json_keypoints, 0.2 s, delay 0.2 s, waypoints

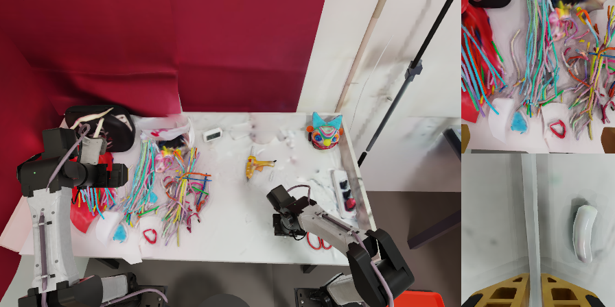R 219 -187 33, 14 -1 -99, -4 -100 0, 6. L 276 355 309, 49 -1 -87, 1 -100 2, 94. Camera -107 -26 981, 56 3 -83, 2 -100 -2
{"right": {"points": [202.3, -186.0, 152.1, 220.0, -174.2, 33.2, 218.8, -200.6, 33.4]}, "left": {"points": [217.2, 355.8, 414.0, 277.0, 297.5, 310.6, 275.4, 411.5, 308.3]}}

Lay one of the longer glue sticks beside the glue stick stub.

{"right": {"points": [197.6, -187.3, 138.4, 213.3, -177.0, 19.3, 212.6, -199.6, 19.4]}, "left": {"points": [217.2, 355.7, 414.1, 277.0, 297.5, 310.8, 275.4, 411.4, 308.5]}}
